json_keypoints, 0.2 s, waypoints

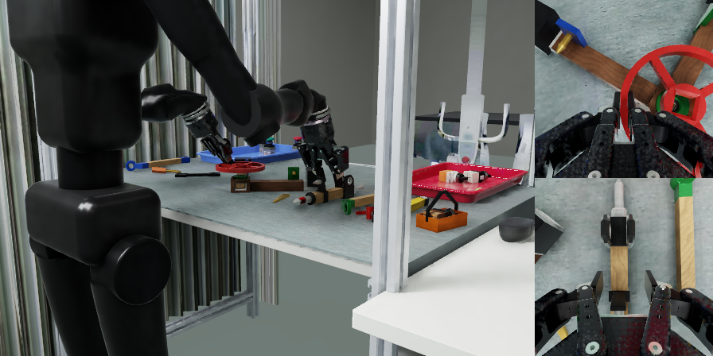R 470 -223 49, 35 -3 -94, -9 -100 0, 51. L 422 79 66, 55 -13 -82, -24 -97 -1, 10. Camera -503 -952 289, 71 68 -19, 69 -72 -1
{"right": {"points": [428.5, -219.5, 161.9, 473.4, -187.7, 49.5, 467.0, -258.7, 49.4]}, "left": {"points": [355.8, 94.9, 164.4, 418.6, 64.9, 65.5, 425.8, 93.9, 65.9]}}

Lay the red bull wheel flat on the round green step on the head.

{"right": {"points": [428.4, -219.5, 162.8, 473.3, -188.1, 50.4, 467.0, -258.3, 50.4]}, "left": {"points": [348.0, 88.6, 163.6, 415.7, 70.2, 65.8, 418.5, 90.0, 66.1]}}
